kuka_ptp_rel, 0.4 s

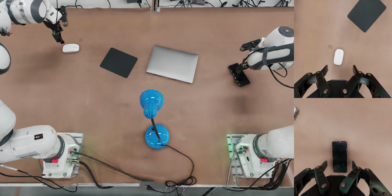R joints 1 8 -3 -148 0 156 -21, 447 -534 68, -1 0 -100, 34 -94 0, 84. L joints 13 26 -11 -104 5 128 75, 636 565 152, -2 0 -100, -97 -26 2, 85. Camera -48 40 1036, 32 1 -95, 0 -100 -2

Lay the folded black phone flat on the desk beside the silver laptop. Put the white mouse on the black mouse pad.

R: PTP_REL {A1 0.04, A2 0.12, A3 -0.02, A4 0.09, A5 0.04, A6 0.06, A7 -0.07}
L: PTP_REL {A1 0.46, A2 4.71, A3 -0.37, A4 0.99, A5 1.75, A6 4.02, A7 4.69}
